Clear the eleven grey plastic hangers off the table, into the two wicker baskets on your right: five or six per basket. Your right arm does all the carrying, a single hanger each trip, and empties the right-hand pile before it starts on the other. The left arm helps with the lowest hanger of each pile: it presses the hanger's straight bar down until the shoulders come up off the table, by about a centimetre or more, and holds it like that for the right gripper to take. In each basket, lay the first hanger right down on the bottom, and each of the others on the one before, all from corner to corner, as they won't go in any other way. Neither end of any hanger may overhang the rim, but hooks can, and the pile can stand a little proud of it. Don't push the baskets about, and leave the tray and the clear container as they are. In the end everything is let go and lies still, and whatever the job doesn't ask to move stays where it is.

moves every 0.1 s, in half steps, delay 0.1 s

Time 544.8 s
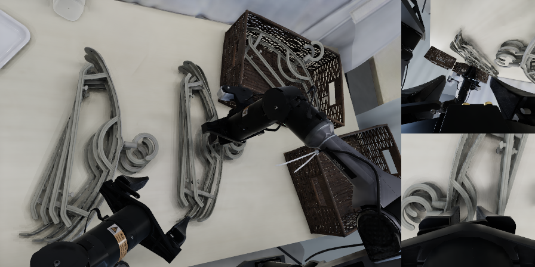C558 R588653302494600493401493487026 L548630262574552543436534569100

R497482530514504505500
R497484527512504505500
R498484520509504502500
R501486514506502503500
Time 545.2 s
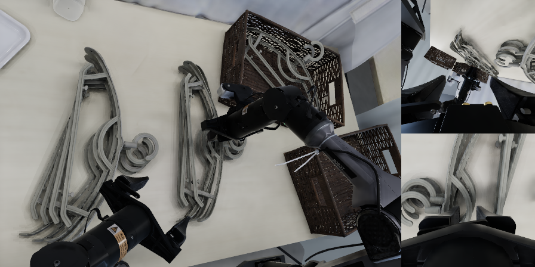C558 R587652305492600496401492487026 L548630262574552543436534569100

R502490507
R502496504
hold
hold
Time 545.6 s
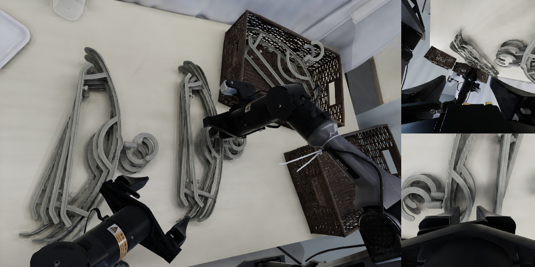C558 R587651306491600498401491488026 L548630262574552543436534569100

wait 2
R499514499
R497526500
R497534500
R498542496
R498540493
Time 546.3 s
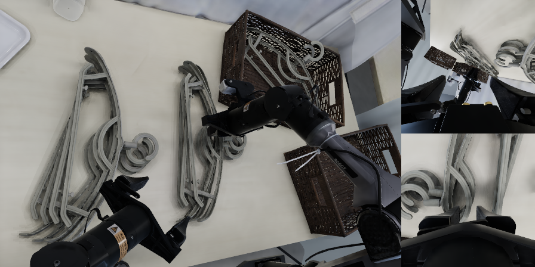C558 R587653307490600500401491488026 L548630262574552543436534569100

R497538492
R497532492
R498528490
R498520490
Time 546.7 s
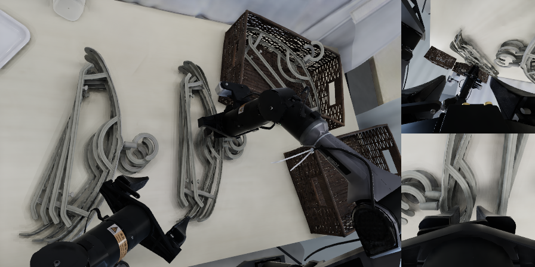C558 R587656308490600500401491489026 L548630262574552543436534569100

R498516487
R498514487
R499514489
R498512490
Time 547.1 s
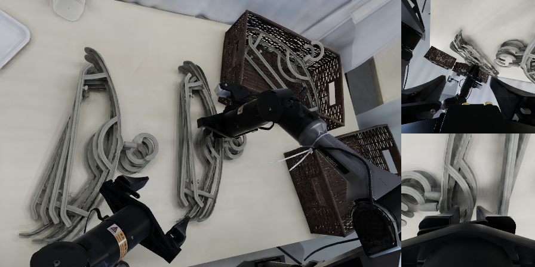C558 R587657308491600500401491489026 L548630262574552543436534569100

R500510492
R498508493
R498504496
hold
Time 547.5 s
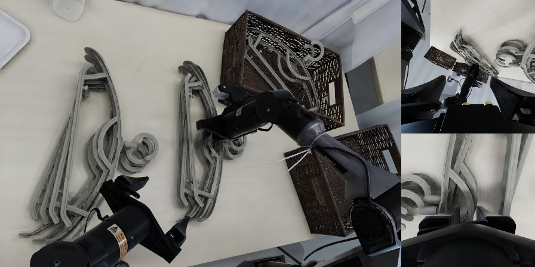C558 R587659307491600499401491488026 L548630262574552543436534569100

hold
hold
R500502500501500499473
R500502500501500499473
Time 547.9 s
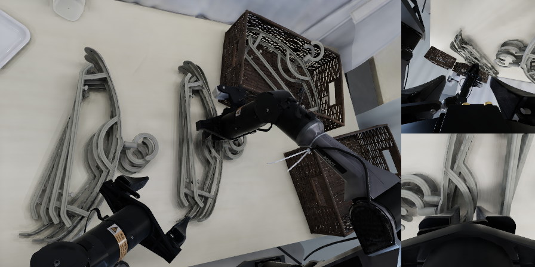C558 R587659306491600498401491488019 L548630262574552543436534569100

R500502500500502500488
R500502500500502500489
R500502500500502500489
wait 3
R500490500
R500476500
R500460500
R500444500
R500418503
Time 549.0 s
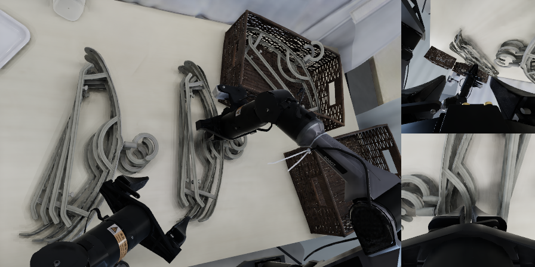C558 R586657306491600498401491489012 L548630262574552543436534569100

R500402503
R501424501
R504452501
R506476500
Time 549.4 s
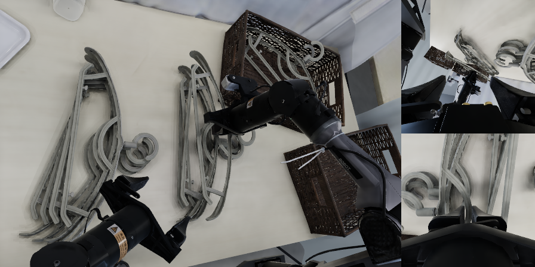C558 R586647307490599498401490489012 L548630262574552543436534569100

R504482501
R504482501
R503482503
R503484503
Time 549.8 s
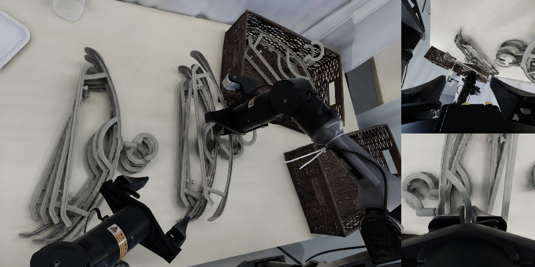C558 R586646307491600498401490489012 L548630262574552543436534569100

R503488503
R501494501
hold
hold
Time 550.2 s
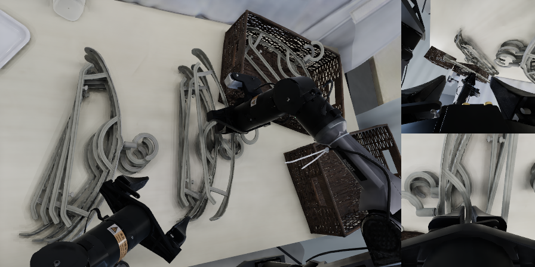C558 R586644307491600499401491488012 L548630262574552543436534569100

hold
R505478518508498500490
R512456535517498502490
R526422561530496500490
R541398583538494499490
R565398604545482492490
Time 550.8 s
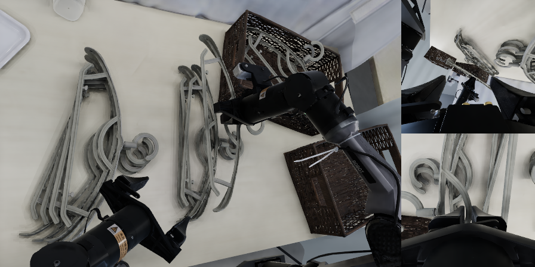C558 R587636313490599509401491487012 L548630262574552543436534569100

R582410615547472483490
R601428621547464472490
R610438626545462465490
R620448624542462457490
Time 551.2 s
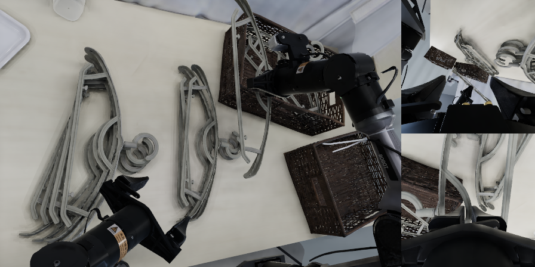C558 R600620331495594533404505472012 L548630262574552543436534569100

R627454617537464453490
R636454606534470447490
R640450599532472443490
R649452588528476439490
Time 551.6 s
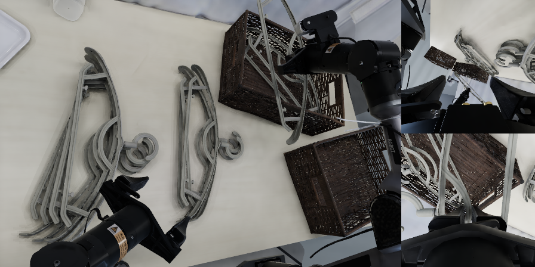C558 R621612349510585551416534459012 L548630262574552543436534569100

R653456581522480437490
R647482576517486445490
R637506575513490455490
R607524561510492471490
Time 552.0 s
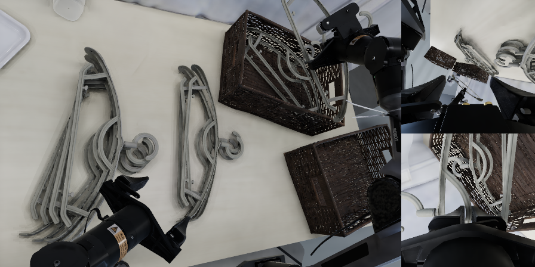C558 R645606361529573562435563457012 L548630262574552543436534569100

R579530550507494480490
R544520532507496490490
R519506520505496494490
R506498514506496497490
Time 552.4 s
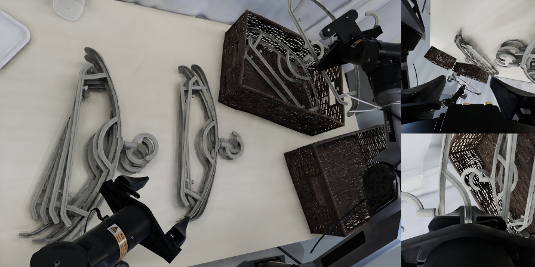C558 R657611367534569564443569457012 L548630262574552543436534569100

R505496512
R503498511
R505498510
R505500507
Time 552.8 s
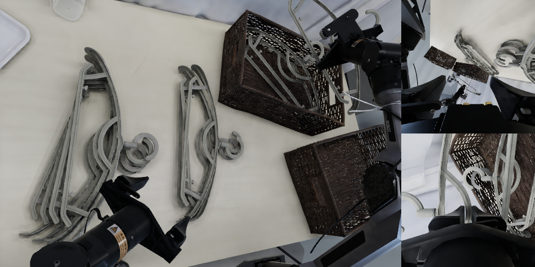C558 R657610368534567565444571457012 L548630262574552543436534569100

R504502504
R503502503
hold
hold
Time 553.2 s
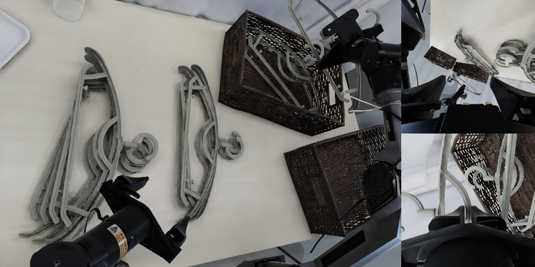C558 R658611369534567566444571457011 L548630262574552543436534569100

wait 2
R500512500500502503490
R500526500500504503490
R504548496499504504490
R508568488496504504490
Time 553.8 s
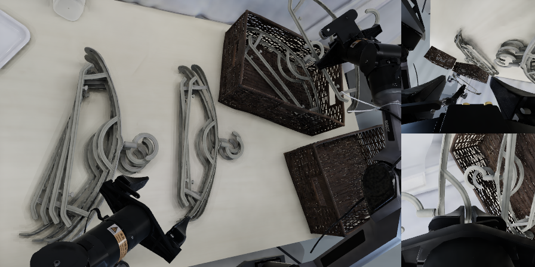C558 R658612369534566567444571458011 L548630262574552543436534569100

R511578488495502506490
R514576488495500506490
R510574495495500506490
R504578498492500506490
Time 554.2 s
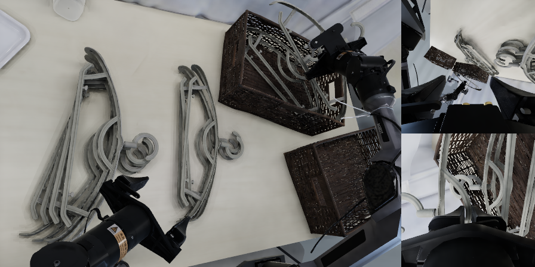C558 R659624368533569565442569456011 L548630262574552543436534569100

R500584503483500501490
R497586503473500497490
R496580507466502493490
R492572506461502489490
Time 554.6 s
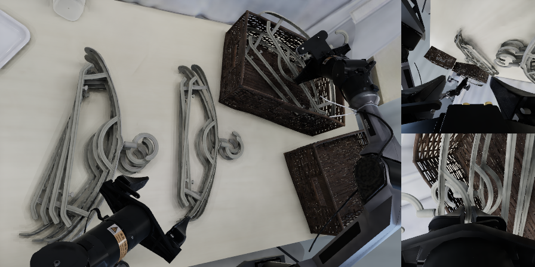C558 R659636369532574559442565451011 L548630262574552543436534569100

R493570502464504492490
R496572496467504495490
R497564492479502497490
R498556490487500499490
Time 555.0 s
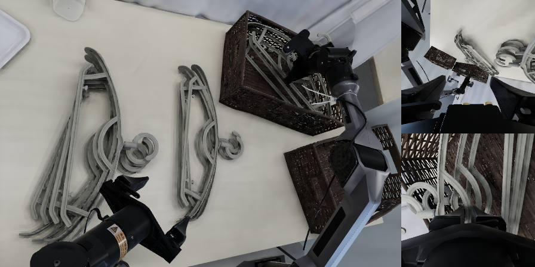C558 R659647371536581546444558442011 L548630262574552543436534569100

R498536490492500500490
R498532490493500499490
R498532490492500500516
R498532490492500500516
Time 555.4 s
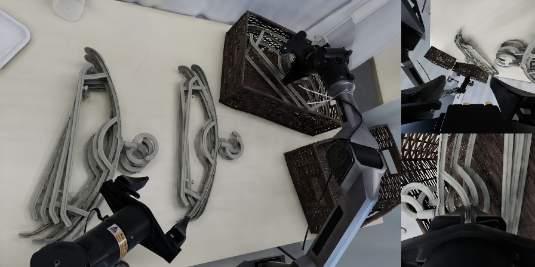C558 R659648371536581545443558441012 L548630262574552543436534569100

R497532489492500500511
R498520490
R498514490
R498512490
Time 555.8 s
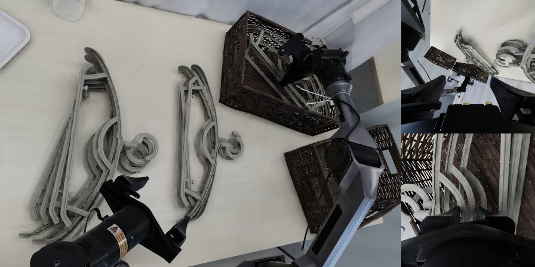C558 R659650371536582544444557440025 L548630262574552543436534569100

R497512492
R497512492
R497510492
R498510493
R498510493
R497508494
R498508496
R500508494
R500506494
R500506494
R501488496
R501470496
R495424488
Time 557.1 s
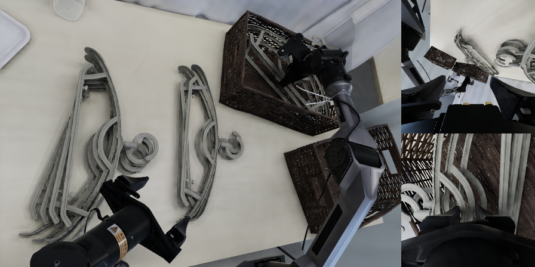C558 R659650371536582544444557440025 L548630262574552543436534569100

R488380484
R487336488508498500500
R486300498520496499500
R442312507533500511500
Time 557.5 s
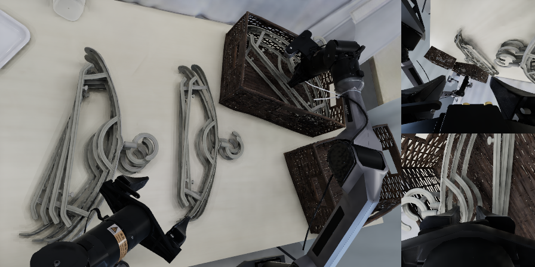C558 R658640365536586535442550436025 L548630262574552543436534569100

R400344507538506526500
R362404489530516541500
R343448471521524551500
R344478449508530553500
